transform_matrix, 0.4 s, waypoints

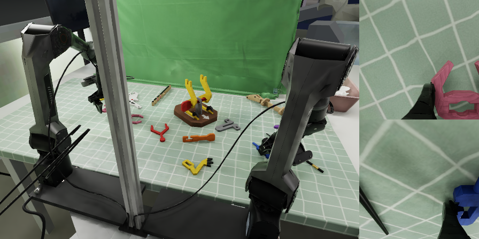R 287 -314 15, 36 35 -86, -71 71 -1, 34. L 337 346 52, 10 23 -97, 92 -39 0, 55. Camera -390 -207 531, 81 25 -54, 29 -96 0
right matrix: -0.608 -0.707 0.361 0.287 -0.612 0.707 0.354 -0.314 -0.506 -0.006 -0.863 0.015; gripper: 0.034
left matrix: 0.381 0.919 0.103 0.337 0.890 -0.395 0.229 0.346 0.251 0.004 -0.968 0.052; gripper: 0.055

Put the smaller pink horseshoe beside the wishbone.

right gripper: 0.033
left matrix: 0.676 0.713 0.187 0.282 0.686 -0.702 0.192 0.194 0.268 -0.001 -0.963 0.052; gripper: 0.015
